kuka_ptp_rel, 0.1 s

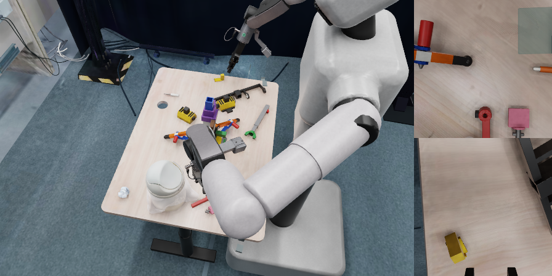R joints 24 78 -68 -66 -101 -24 -35, 336 -474 89, 33 37 -87, -13 93 35, 29. L joints -77 47 115 -102 12 10 -58, 335 172 129, 1 -2 -100, -64 77 -3, 40. Camera 214 696 1121, 11 -59 -80, -98 -19 0

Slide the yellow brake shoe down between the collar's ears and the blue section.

R: PTP_REL {A1 -0.47, A2 0.44, A3 -0.22, A4 -0.59, A5 -0.86, A6 2.55, A7 0.82}
R: GRIP(30.0)
L: GRIP(40.2)
